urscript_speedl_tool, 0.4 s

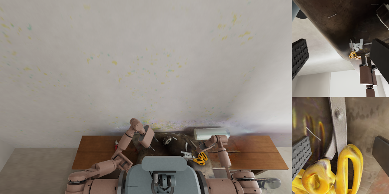R 481 1384 521, -4 99 9, 93 0 36, 77. L 44 1185 498, 49 85 -20, 38 0 93, 77. Camera 1408, -2 75 66, 100 3 0

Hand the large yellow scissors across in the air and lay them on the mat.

speedl(in_tool([0.000, 0.002, 0.010, 0.00, 0.00, 0.00]), a=5) # right
rq_move(17) # right
speedl(in_tool([0.000, 0.000, 0.000, 0.00, 0.00, 0.00]), a=5) # left
rq_move(15) # left
